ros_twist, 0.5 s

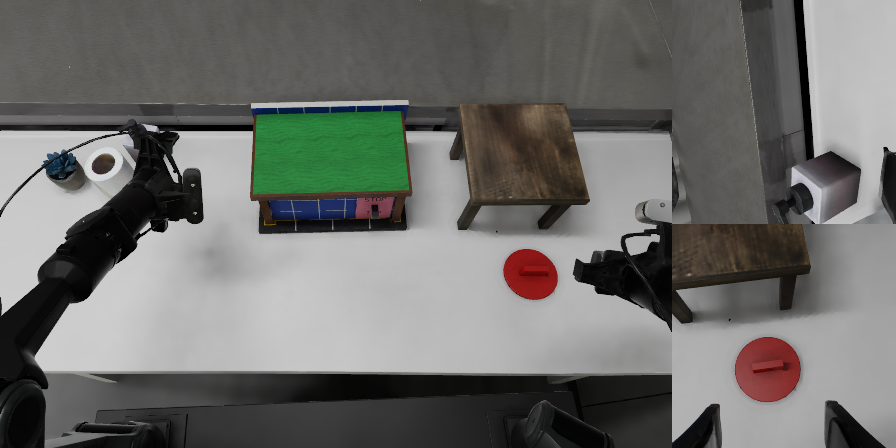R 202 -358 283, 59 -10 -80, -17 -99 0, 44. L 417 258 189, 83 -13 -55, -54 12 -83, 95. Camera 3 5 849, 42 -1 -91, -2 -100 0

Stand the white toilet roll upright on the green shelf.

right_twist: {linear: {x: 0.000, y: 0.000, z: 0.000}, angular: {x: 0.00, y: 0.00, z: 0.00}}
right_gripper: {position: 0.045}
left_twist: {linear: {x: -0.002, y: 0.086, z: -0.030}, angular: {x: -0.55, y: 0.08, z: 0.38}}
left_gripper: {position: 0.096}
